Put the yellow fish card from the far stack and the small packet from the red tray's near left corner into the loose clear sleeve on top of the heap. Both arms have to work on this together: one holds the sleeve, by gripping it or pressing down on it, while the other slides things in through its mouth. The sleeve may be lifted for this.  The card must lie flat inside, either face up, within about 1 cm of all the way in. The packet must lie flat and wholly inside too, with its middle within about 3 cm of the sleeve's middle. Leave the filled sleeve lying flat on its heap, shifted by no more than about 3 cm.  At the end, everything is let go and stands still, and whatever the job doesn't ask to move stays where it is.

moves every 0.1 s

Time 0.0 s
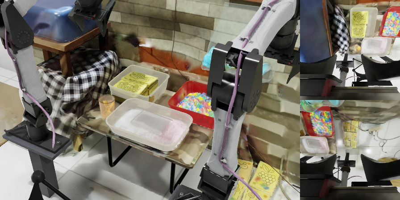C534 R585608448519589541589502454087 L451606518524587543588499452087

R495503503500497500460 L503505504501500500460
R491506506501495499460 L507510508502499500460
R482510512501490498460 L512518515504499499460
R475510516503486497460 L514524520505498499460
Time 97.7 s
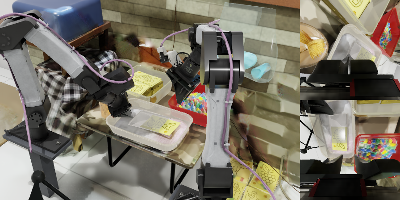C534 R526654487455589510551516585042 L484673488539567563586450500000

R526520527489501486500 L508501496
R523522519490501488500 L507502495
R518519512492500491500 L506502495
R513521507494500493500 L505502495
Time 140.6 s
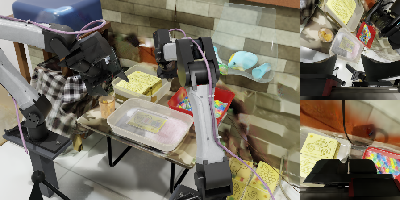C534 R521662536519564574597499476000 L472638479547563562580440500087

R482515507498497502500
R483515506498497502500
R484515505498496502500
R484516505497496502500
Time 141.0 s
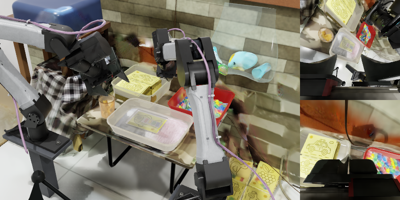C534 R520662536519564575597499476000 L472638479547563562580440500087

R484516504497496502500
R484516505498496502500
R487514502498497502500
R490510501498497502500
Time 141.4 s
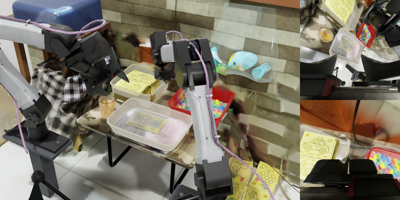C534 R518665537519565573597498477000 L472638479547563562580440500087

R493503502
R496499502
R497499501
hold
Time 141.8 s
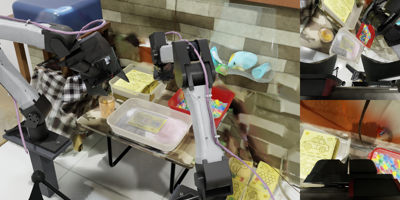C534 R517666537517566574598499478000 L472638479547563562580440500087

hold
hold
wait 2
R503498498 L501502503500502502495
R505497496 L502503507499504504495
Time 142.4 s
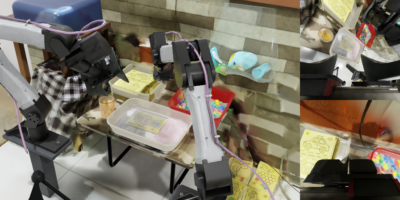C534 R517666538516566574598500479000 L472638479547563562580441499085

R507489488 L504506516498509508490
R510481480 L506509522497513512490
R511470470 L507511522497518516490
R513457466502502499500 L508512519496521517490
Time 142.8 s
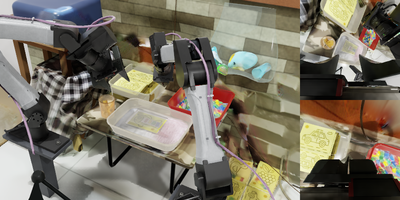C534 R516664532513568572598501482000 L474640489543571556587451496070

R514456471504503498500 L508509512496520514490
R516463468504503498500 L508508511496520512490
R519473461501504497500 L508507513496519511490
R521479458500504497500 L507507515497517510490
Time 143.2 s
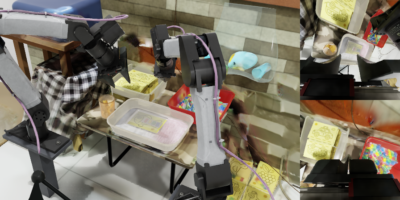C534 R516655524511567573598502483000 L475643494540578547591462486057

R521477458501504497500 L507507516497517510490
R522476456502504497500 L506507517497517511490
R522477455502505497500 L506508517496516511490
R522479454502505497500 L505508518496517511490
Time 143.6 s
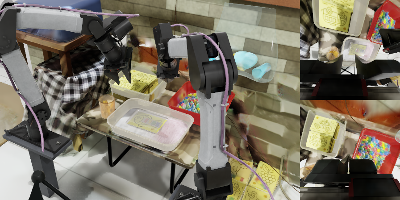C534 R518649511510567574599503484000 L478645500536585539593472474042

R523480454501505497500 L505508519496517511490
R523483456501505496500 L505507519497516510490
R522485462502506496500 L507509522496517512490
R521488466501506496500 L507510526496519514490
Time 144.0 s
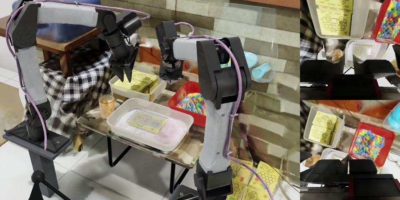C534 R520642498510567574599504484000 L480648508527592528590485460025

R521494476501506496500 L508511531496520515490
R520497485501506496500 L507511530496520514490
R518500490501505495500 L505508522497515509491
R518501492500505495500 L504509518498513507492
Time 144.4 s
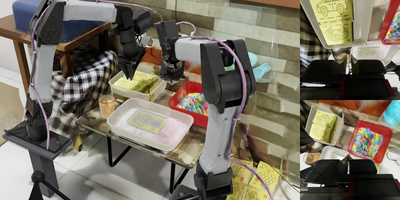C534 R520641495510566574599504484000 L482651517517596520584497446011

R518501492500505495500 L503509516498511506494
R518500492501505495500 L502511516498509506495
R516500493501505496500 L500514512498506504495
R511498496501503497500 L499513509498504502500
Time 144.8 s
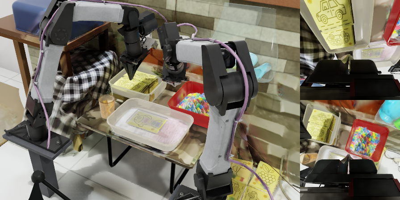C534 R523641493514566574598501481000 L483654521513598518579501438000

R506498499 L498512507498502502500
R504500500 L500512507
R502501500 L501511506
L501511506499500499505
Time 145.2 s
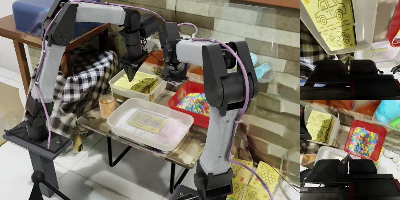C534 R524641493515565574598500480000 L483656522511598517577502437000

L501511506
L499511504
L497512501
L496512500497499501500
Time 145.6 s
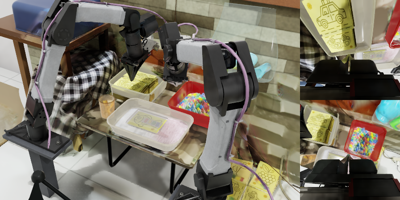C534 R524641493516565574598500480000 L484656523513597518577501437000

L496512500497499502500
L496512500497499502500
L496511500497499501500
L496509500
L496506499
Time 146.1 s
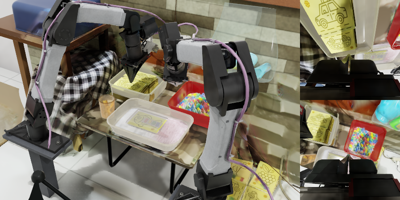C534 R524641493516565574598500480000 L483659523512598517578501437000

L498503498
L500502499
hold
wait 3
L500504500
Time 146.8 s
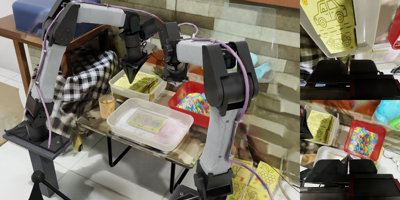C534 R524641493516565574598500480000 L483659523513598516578500437000

L499508499
L499514498
L498515498
L499511498
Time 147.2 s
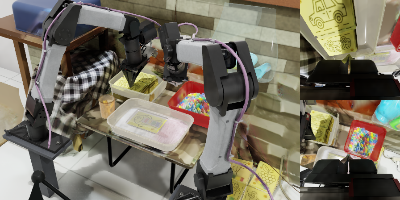C534 R524641493516565574598500480000 L483664523513598516578500437000

L498507496
L498505495
L498502495
L499498493
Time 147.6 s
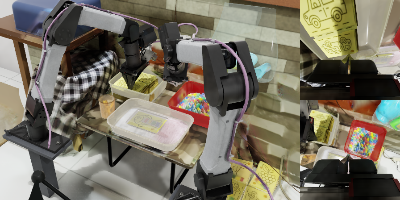C534 R524641493515565574598500480000 L482667522512598516578500437000

L498496490
L497495488
L497493487
L499490488
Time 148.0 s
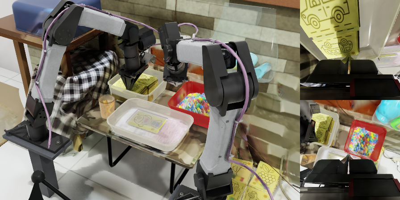C534 R524641493515565574598500480000 L481669521510598515578501437000

L501488488
L502487490
L502487491
L502487492
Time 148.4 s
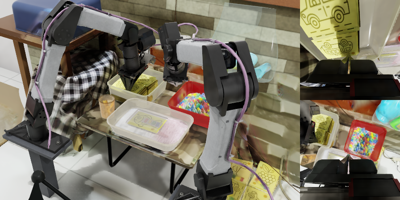C534 R524641493515565574598500480000 L480669520510598515578501437000

L502487492
L502487492
L502487492
L503488494
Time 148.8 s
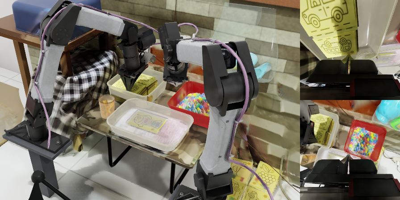C534 R524641493515565574598500480000 L481668520511598516578501437000

L502492496
L500497499
hold
hold
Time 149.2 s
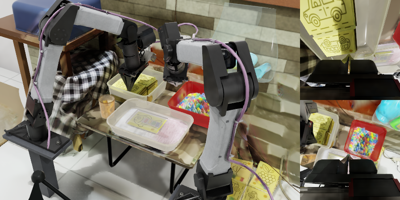C534 R524641493515565574598500480000 L481666519513598516578500438000

hold
L500498502
L501497504
L501489504
L502481505
L504476506
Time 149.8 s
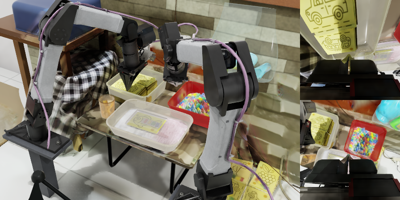C534 R524641493515565574598500480000 L480663517510598514578501438000

L506475507502500498500
L508480508503500497500
L510485510504500495500
L508490509503500496500
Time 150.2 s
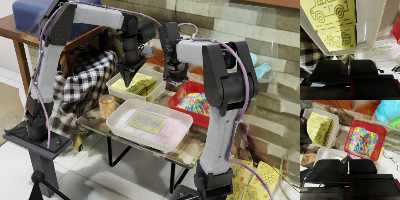C534 R524641493515565574598500480000 L480660517509599514578501437000

L507491508503500497500
L507491508503500497500
L507491509503500496500
L506493507503500497500
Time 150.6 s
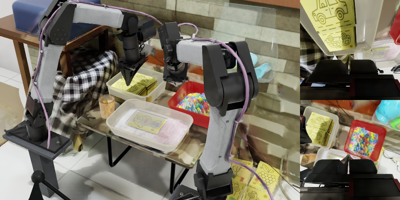C534 R524641493515565574598500480000 L481659518510598515578501437000

L504496504
L503497504
L502498503
L502499502
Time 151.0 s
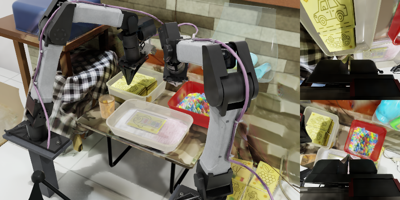C534 R524641493515565574598500480000 L481658518512598515578501437000

hold
hold
R501499498500500500540 L497494498500500500540
R501498496500500500540 L494489495500500500540
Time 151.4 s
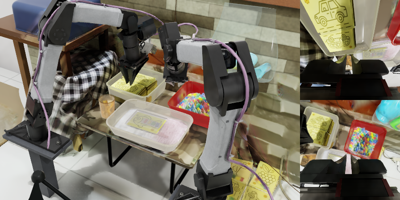C534 R524641493515565574598500480027 L482657519513598516578500437028

R501497492500500500540 L489477489501500499540
R502494489500500500540 L484470483502500498540
R502494489500500500540 L486475485502500499540
R501494489500500500522 L483480480502500500521
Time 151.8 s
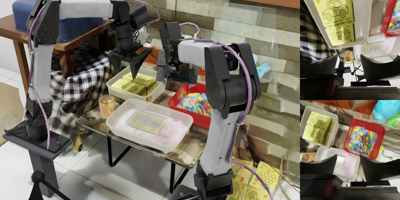C534 R525640490515565574598500480084 L478646515518596520578498437084

R501495488500500500505 L479488475501500502505
R501496489 L477492475500499503500
R500495490 L476495476500498503500
R500496491 L478500479500498504500
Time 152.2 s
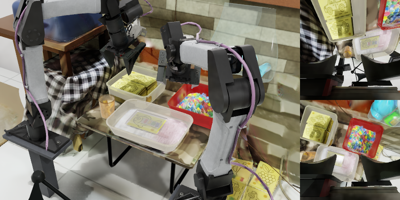C534 R526639488515565574598500480086 L474638509522595523577497436087

R499497491 L479504480499498505500
R499497492 L482506483499498506500
R499497493 L484508486499498506500
R499498494 L486510489499498506500
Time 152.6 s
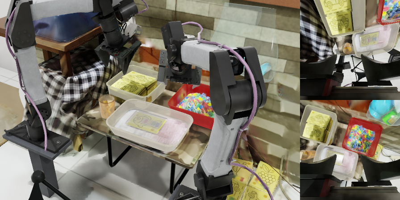C534 R526638486515565574598500480086 L471635504523594524577497436087

R499498494 L486510490498498506500
R498499494 L486510491498499506500
R498498494 L487510490498499506500
R499498494 L487510490499499506500
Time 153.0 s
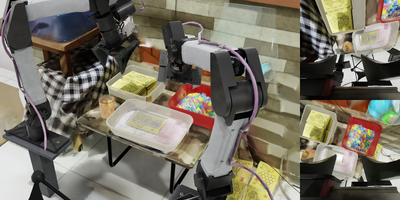C534 R526638486515565574598500480086 L469634502524594525577497436087

R499498494 L488510490499499506500
R499499495 L489512493498498506500
R499499496 L490513495498498507500
R499500497 L491515496498498507500
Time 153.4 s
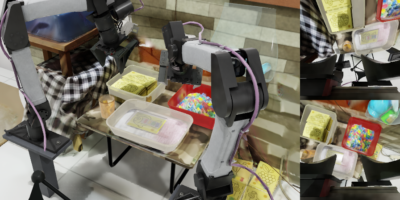C534 R527637485515565574598500480086 L468633501524594526577497437087

R498500497 L491515497498499507500
R498499497 L492515497498499507500
R499499497 L492514497498499507500
R499499498 L494511497498499505500
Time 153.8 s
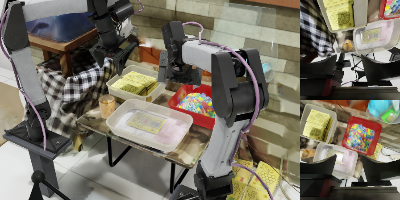C534 R526637484515566574598500480086 L467634500521595525578499437087

L497508499499499504500
L498506499
L500505500
L500504500
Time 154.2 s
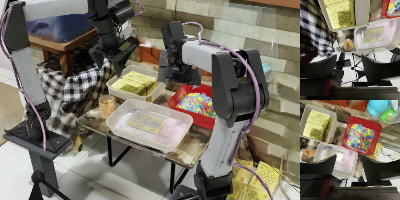C534 R526637484516565574598500479086 L466635500519595525578500438087

L500503500
hold
hold
hold
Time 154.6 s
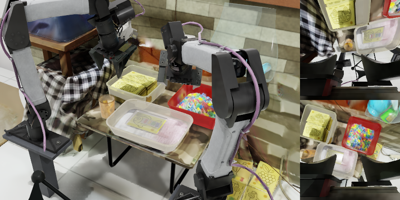C534 R526637484516565574598500479086 L466636500518595524578501438087

hold
hold
hold
hold
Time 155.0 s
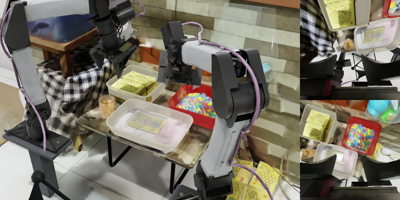C534 R526637484516565574598500479086 L466636500518595524578501438087

hold
hold
hold
hold
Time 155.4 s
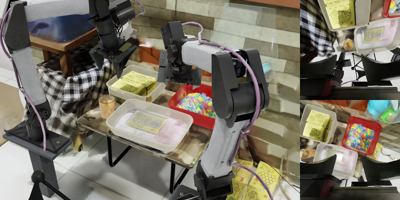C534 R526637484516565574598500479086 L466636500518595524578501438087

hold
hold
hold
hold
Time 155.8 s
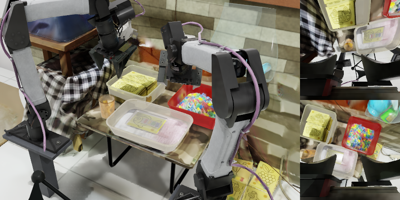C534 R526637484516565574598500479086 L466636500518595524578501438087

done
